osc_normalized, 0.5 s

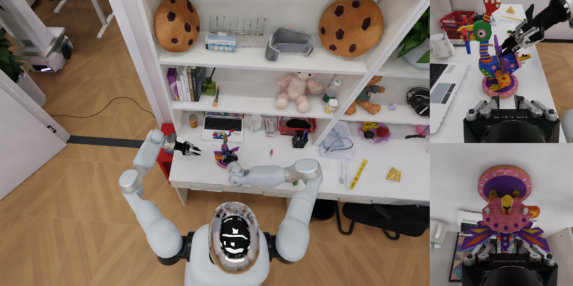R 590 -18 143, 80 18 -57, -22 98 -1, 30. L 585 153 141, -1 -83 -55, -100 1 1, 28. Camera -86 42 1442, 49 1 -87, 0 -100 -1

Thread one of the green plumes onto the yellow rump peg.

[-0.178, -0.049, 0.127, 0.009, 0.000, -0.004, 0.41, 0.000, 0.000, 0.000, 0.000, 0.000, 0.000, 0.45]
